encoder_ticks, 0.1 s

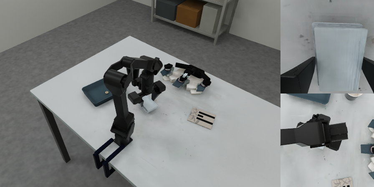R joints 13 84 50 -56 0 -62, 223 52 42, 1 1 -100, 96 -26 0, 61. Camera -400 -459 878, 54 48 -69, 67 -74 0
2196,2999,2614,1416,2044,1345,61

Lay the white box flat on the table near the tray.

2243,3043,2652,1422,2042,1497,56
